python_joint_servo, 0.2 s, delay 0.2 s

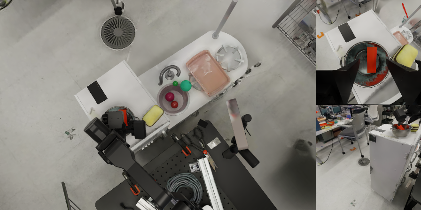R joints 13 107 95 -56 23 39, 436 29 72, 42 -30 -86, -52 -85 5, 65. Camera 280 -25 1146, 12 -8 -99, -56 -83 0
arm.servo_j([0.219, 1.864, 1.650, -0.978, 0.397, 0.680])
arm.gripper.move(0.065)

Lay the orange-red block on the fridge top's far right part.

arm.servo_j([0.202, 1.902, 1.623, -0.922, 0.385, 0.669])
arm.gripper.move(0.043)
